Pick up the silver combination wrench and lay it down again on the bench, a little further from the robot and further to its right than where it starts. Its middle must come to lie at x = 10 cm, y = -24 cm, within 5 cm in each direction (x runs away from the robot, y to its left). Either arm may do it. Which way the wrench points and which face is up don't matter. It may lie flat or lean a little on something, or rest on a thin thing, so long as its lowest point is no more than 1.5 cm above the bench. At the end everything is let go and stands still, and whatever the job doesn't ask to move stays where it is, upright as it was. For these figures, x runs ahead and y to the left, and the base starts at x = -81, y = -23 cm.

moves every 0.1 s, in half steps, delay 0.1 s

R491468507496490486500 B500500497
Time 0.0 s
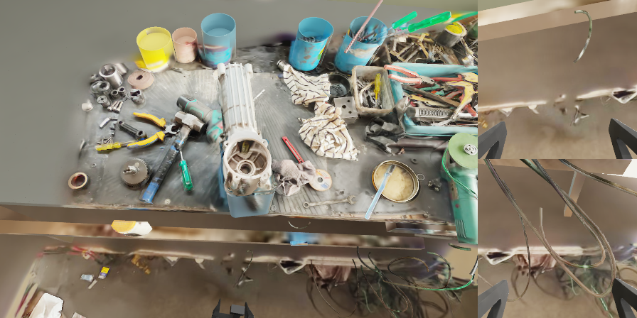C564 R635771226517562577599487490089e608738077 L494769244503563578598513485089e482738094 E500524

R477438513495480474500 L494500499
R476418517496474468500 L494498499
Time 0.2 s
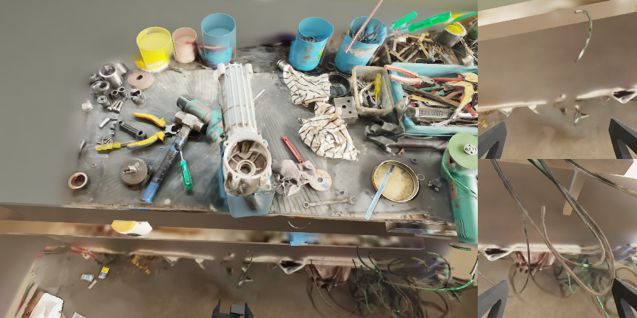C564 R633769226517563576598481494089e611737077 L494769244503563578598513485089e482738094 E500524

R485410522498474468500
R484414520496476468494
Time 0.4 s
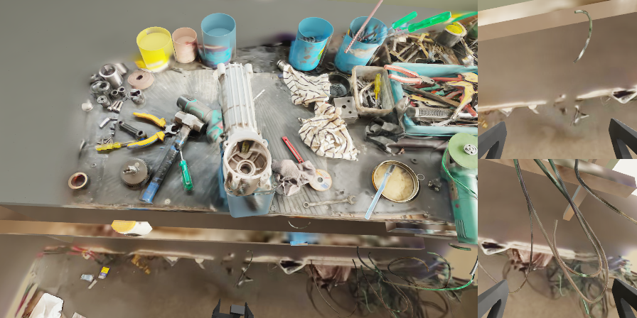C564 R629761227516563576595471505089e619736078 L494769244503563578598513485089e482738094 E500524

R484414520496476468494
R480412521496476468495
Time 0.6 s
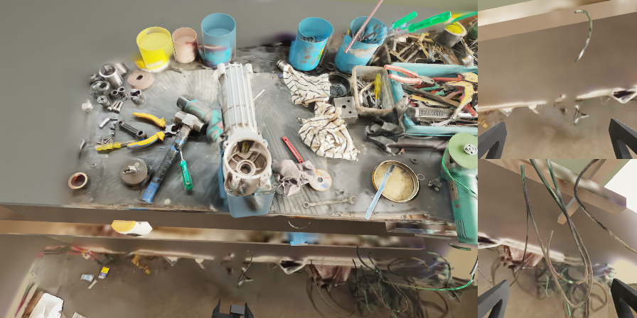C564 R628753229517563576591460513085e627734081 L494769244503563578598513485089e482738094 E500524

R476412519496474468500
R480410521496474466500
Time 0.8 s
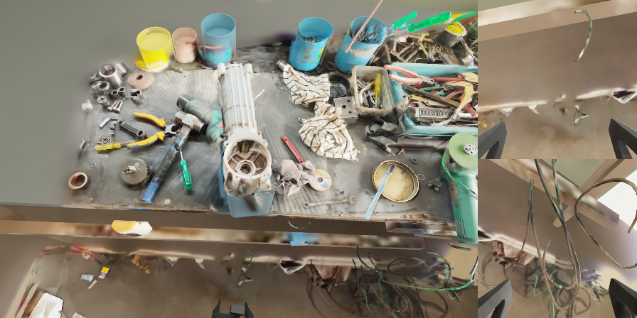C564 R625745230516563576584451523083e635732084 L494769244503563578598513485089e482738094 E500524

R470412522496476468500e459510543
R452412518494472470495e486500550
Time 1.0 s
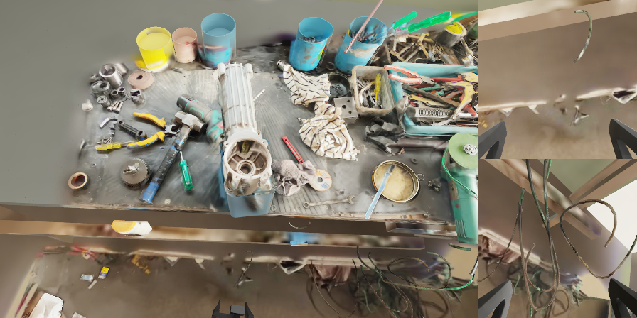C564 R626736232519561577576441528083e635731088 L494769244503563578598513485089e482738094 E500524

R446408519494470468495
R460402523498472468500
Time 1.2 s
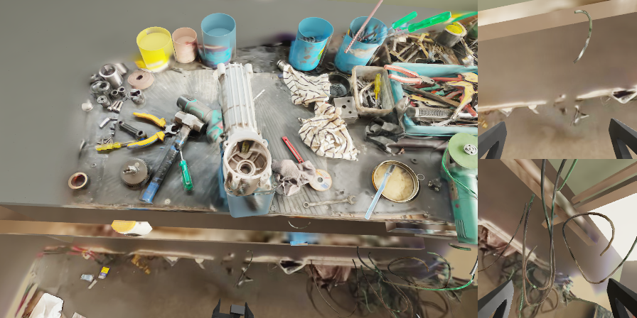C564 R619731232516564575567437539079e635731092 L494769244503563578598513485089e482738094 E500524

R481400525498476466500e563460571
R487410522492478469500e556456578
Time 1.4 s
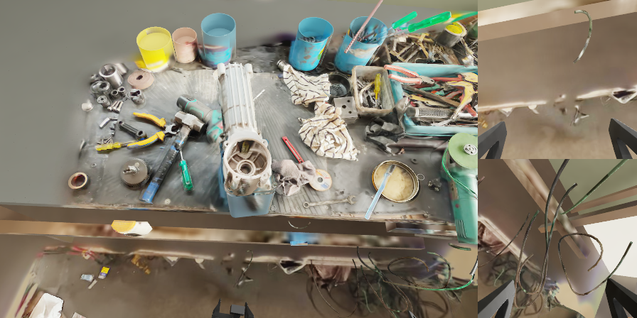C564 R614723234515563576555431547078e641728098 L494769244503563578598513485089e482738094 E500524

R474418521487476473500
R462422519481474476495
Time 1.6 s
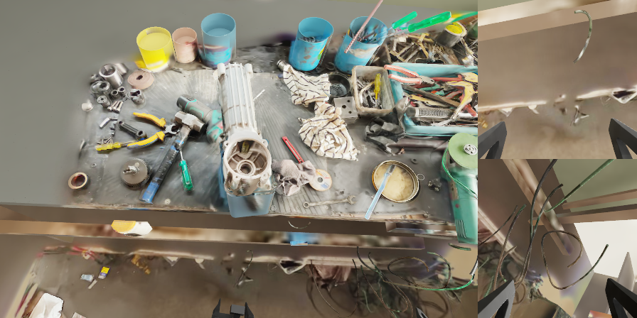C564 R614715235517565574545428553078e646723105 L494769245503563578598513485089e482738094 E500524

R472416520479474474495
R474408521477472473495e509448604
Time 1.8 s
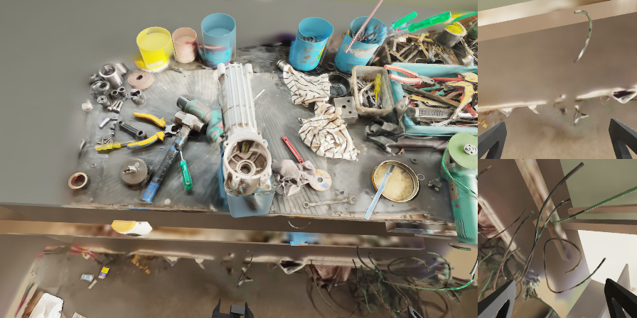C564 R609711236514569571536429561075e651718113 L494769245503563578598513485089e482738094 E500524

R468402522473468473500e490450612
R457402525475468477500e486444613
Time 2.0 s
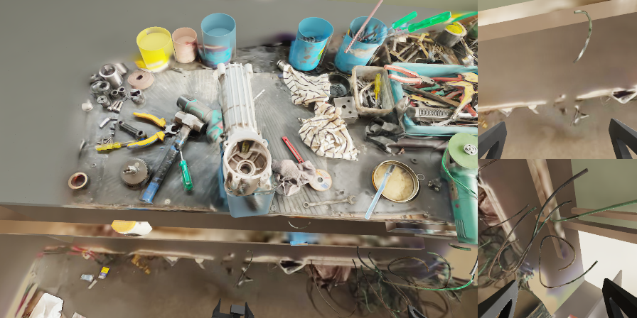C564 R608702237515575565522434572071e653712123 L494769245503563578598513485089e482738094 E500524

R453408524475466479500e493432610
R454416520473466479500e505416606
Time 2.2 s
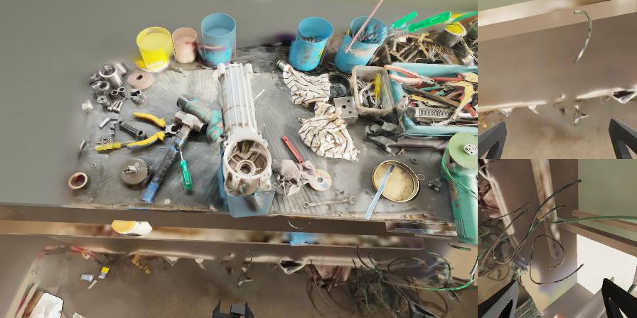C564 R605696238514577562514436576071e653708129 L494769245503563578598513485089e482738094 E500524

R456412521473464479500e544366609
R449402524470468486494e571304620
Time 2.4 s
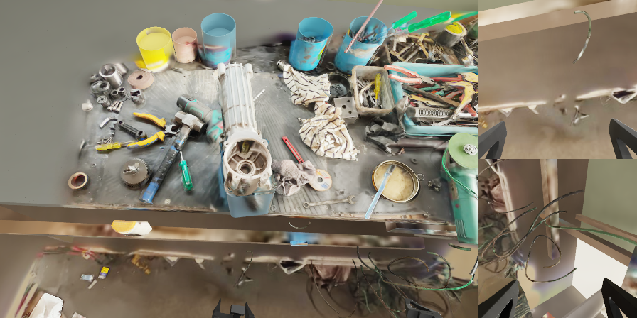C564 R601691240512581558504442581071e653703137 L494769245503563578598513485089e482738094 E500524

R445388527466470486494e576256630
R434366536457476491494e562202646
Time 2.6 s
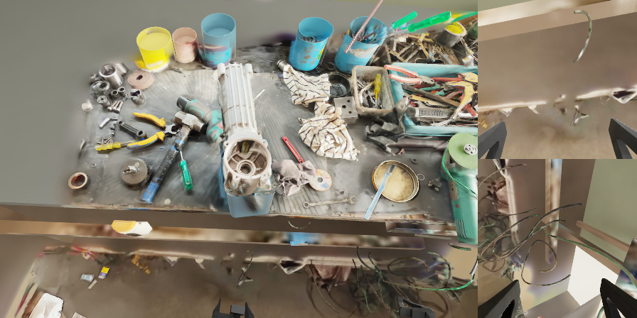C564 R596688240510583555497445584067e655696142 L494769245503563578598513485089e482738094 E500524

R443376531461482493500e556220626
R426354537453486498500e527186640
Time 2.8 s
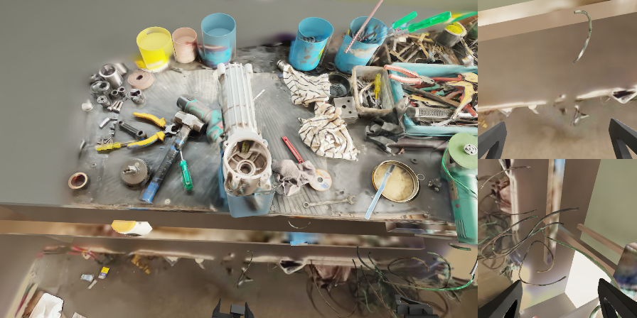C564 R594685242509585552493449585064e658689147 L494769245503563578598513485089e482738094 E500524

R440366534457490497500e525204620
R423344548450494500500e492182632
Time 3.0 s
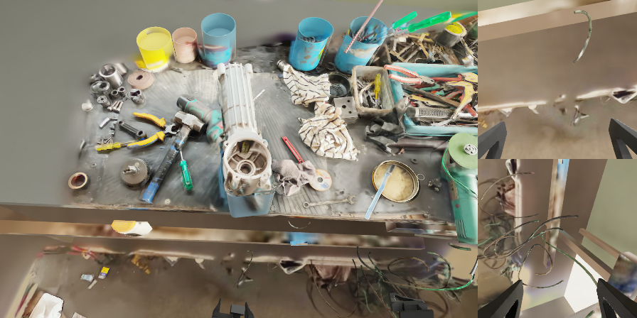C564 R590682243507587548490452587063e659681152 L494769245503563578598513485089e482738094 E500524

R437356542454496500500e492200614
R450368538460500499500e493222594
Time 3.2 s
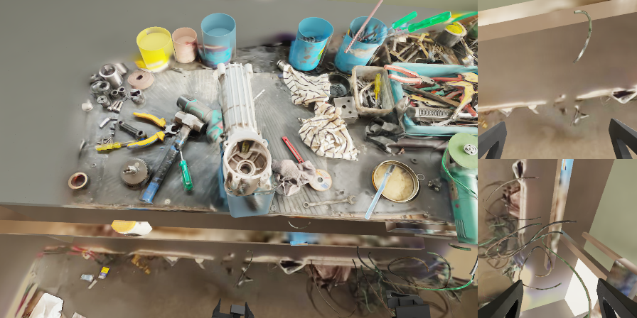C564 R587679244506589544488457589063e660674156 L494769245503563578598513485089e482738094 E500524

R430348551452500502500e456206604
R441360546458502501494e460228587
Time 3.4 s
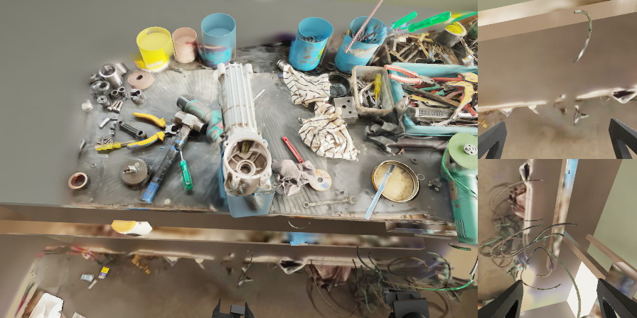C564 R585676245505592539487462591063e660666160 L494769245503563578598513485089e482738094 E500524

R449370541466504500494e463250573
R438370552464504502500e439262574
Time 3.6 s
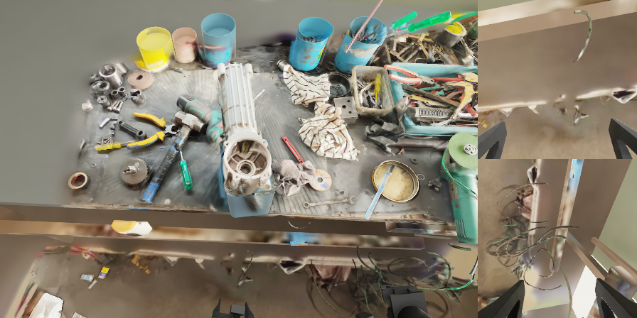C564 R583673246505594534486467593059e659658163 L494769245503563578598513485089e482738094 E500524

R429372565460506505500e411276577
R441384560468506504500e419298562
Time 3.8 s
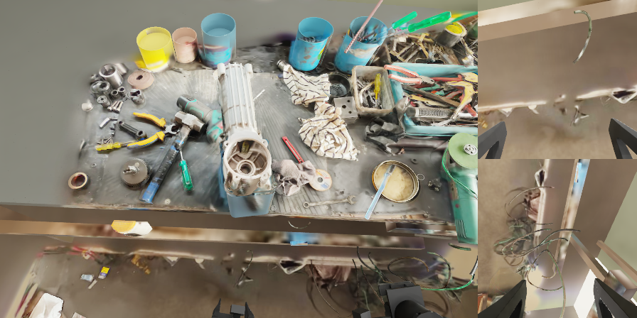C564 R580670248504596528486473595057e657649167 L494769245503563578598513485089e482738094 E500524

R432386567468506504500e401316563
R437396562474504503500e404338552
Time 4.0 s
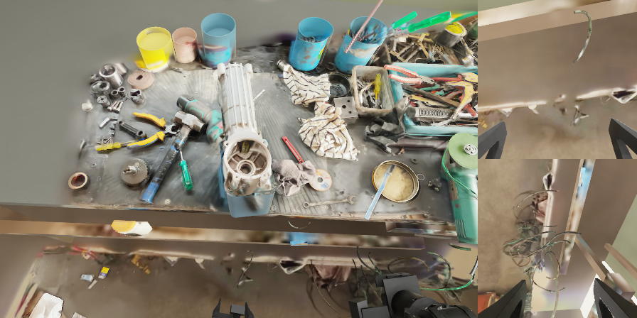C564 R577667250504598521488480597057e653641170 L494769245503563578598513485089e482738094 E500524

R438412566476504505500e397362547
R441430564480502504500e398390541
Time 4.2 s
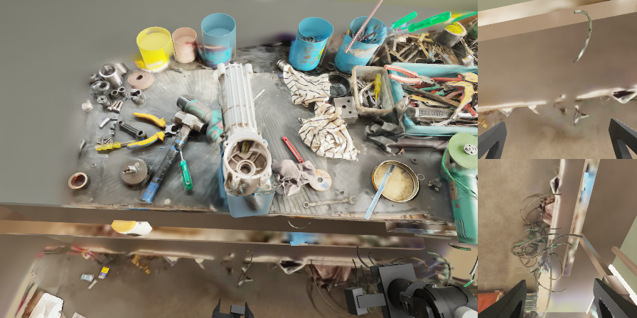C564 R574662254503599513489487599057e648632174 L494769245503563578598513485089e482738094 E500524

R449448559486502504500e407418534
R457466544492500501500e428446523
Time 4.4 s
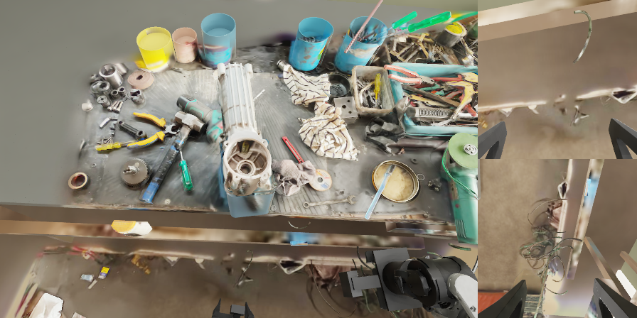C564 R570657259502600506491494599057e641623177 L494769245503563578598513485089e482738094 E500524

R469484524
R476496515496496500500
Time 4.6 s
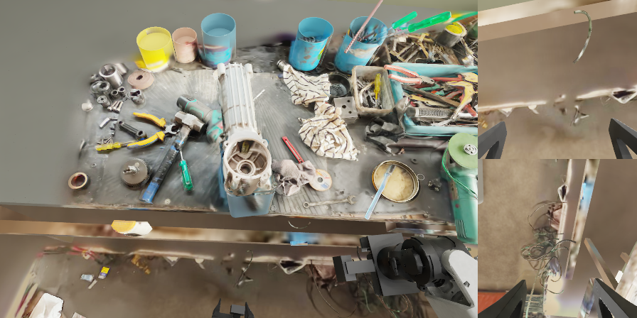C564 R566652263501600505491495599057e634617179 L494769245503563578598513485089e482738094 E500524

R486508514494498501500
R488506516e472478505
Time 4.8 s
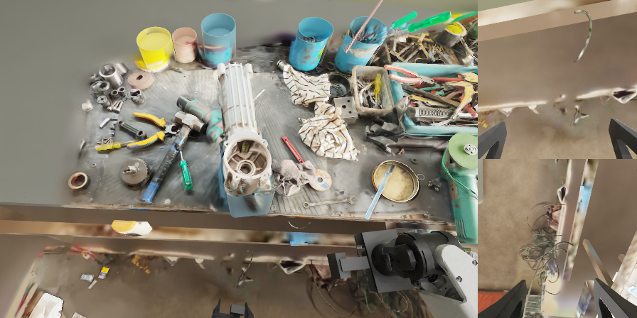C564 R565652265501600505490495599057e631616180 L494769245503563578598513485089e482738094 E500524

R483504510494498501500e472474503
R484496514
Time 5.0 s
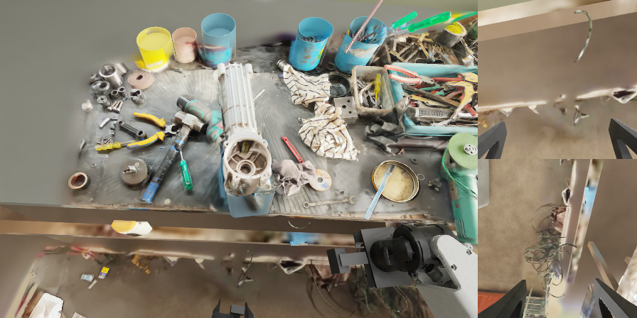C564 R566655265501600500491500600057e630616180 L494769245503563578598513485089e482738094 E500524

R479486511
R484492504
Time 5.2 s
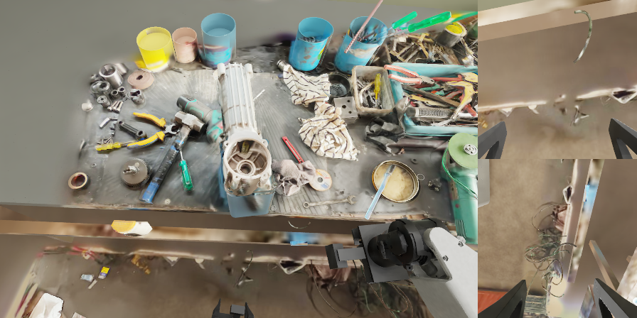C564 R565655267501600500491500600057e628615181 L494769245503563578598513485089e482738094 E500524

R492500501
R492502501
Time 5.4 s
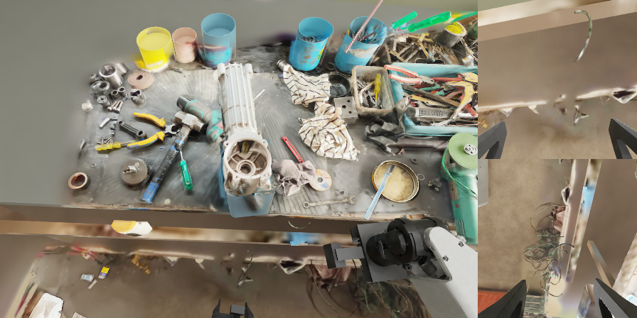C564 R564654267501600501491499600057e627614181 L494769245503563578598513485089e482738094 E500524

R492502501
R494502501
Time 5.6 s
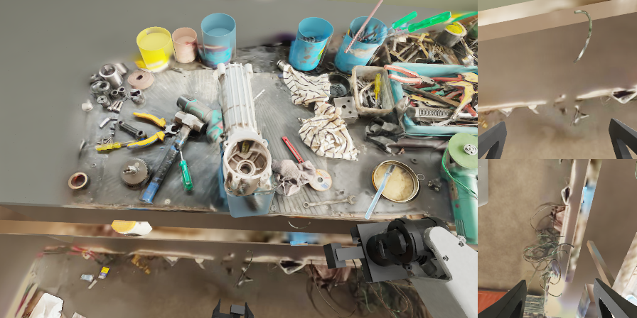C564 R564654268501600501491499600057e627614181 L494769245503563578598513485089e482738094 E500524

R494502499
hold
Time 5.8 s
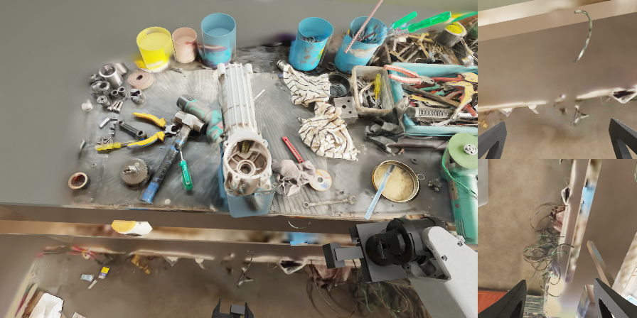C564 R564654268501600501490499600057e626614181 L494769245503563578598513485089e482738094 E500524

hold
hold
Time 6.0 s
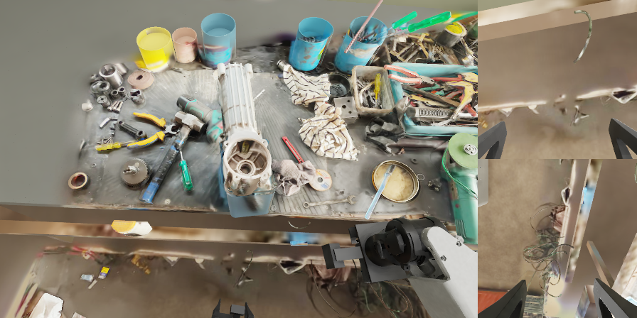C564 R563654267501600501490499600057e626614181 L494769245503563578598513485089e482738094 E500524

B505502499
B510503500
B514505500
B518506500
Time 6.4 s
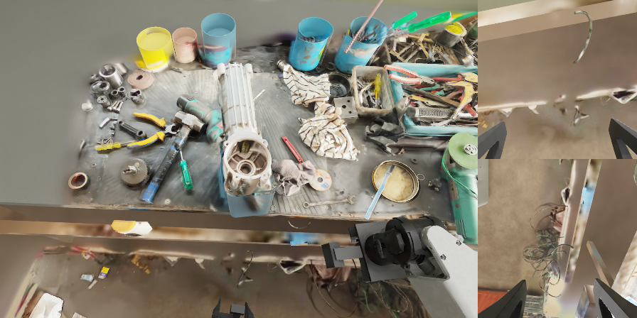C564 R563654268501600501490499600057e626614182 L494769245503563578598513485089e482738095 E500524

B519507500
B519508500
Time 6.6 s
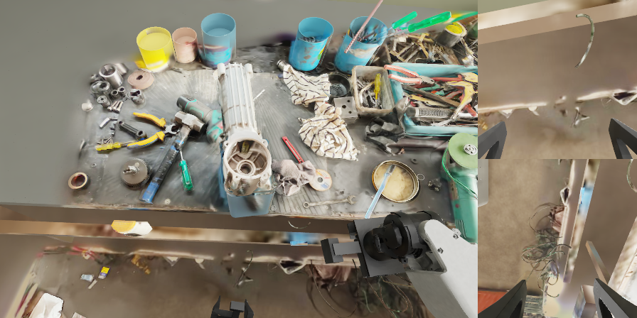C564 R563654270501600501490499600057e626614184 L493769248503563578598513485089e482738097 E500524

B519508500
B519508500
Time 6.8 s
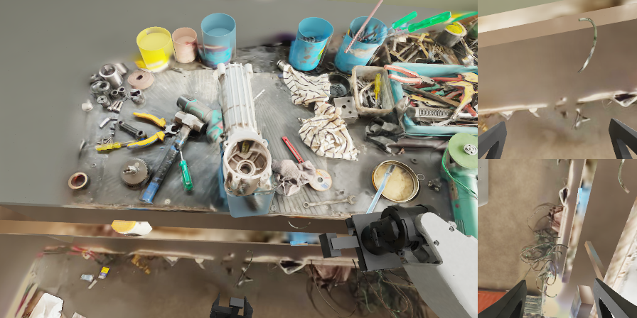C564 R563654273501600501490499600057e625614186 L493769250503563578598513485089e481738099 E500524

B519508500
B519508500
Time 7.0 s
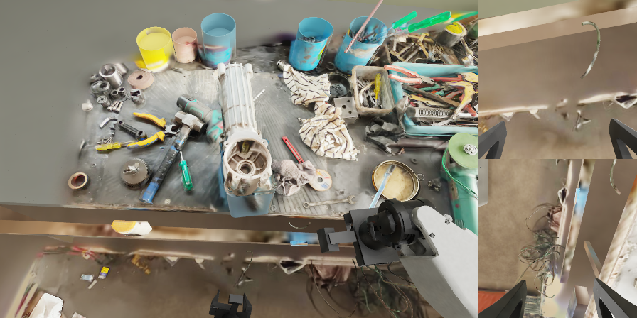C564 R562654275501600501490499600057e625614189 L492769252503563578598513485089e481738102 E500524

B518508500
B518508500
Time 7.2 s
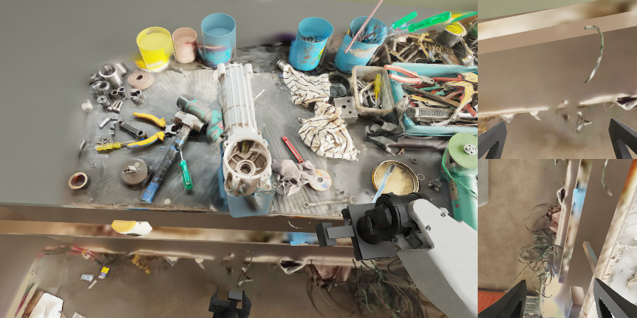C564 R561654278501600501490499600057e624614191 L492769255503563578598513485089e480738104 E500524

B518508500
B519508500
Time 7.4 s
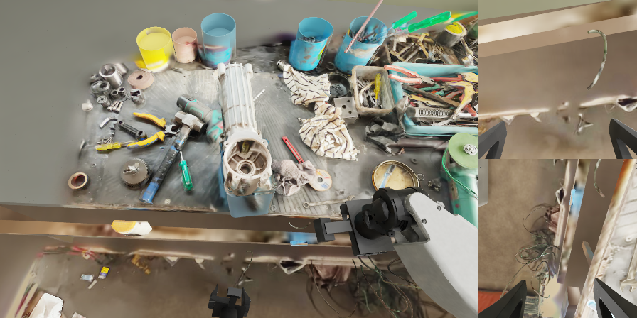C564 R561654280501600501490499600057e623614193 L491769257503563578598513485089e479738107 E500524

B519508500
B519508500
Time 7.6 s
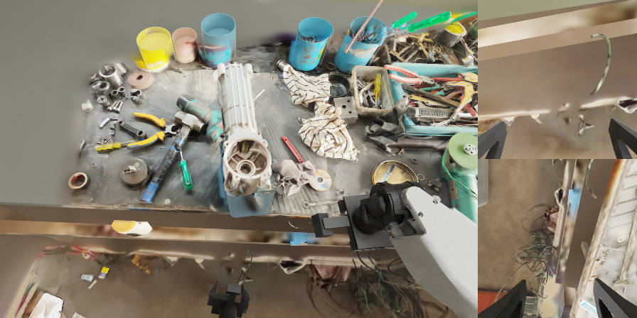C564 R560654282501600501490499600057e623614196 L490769259503563578598513485089e479738109 E500524

B519508500
B519508500
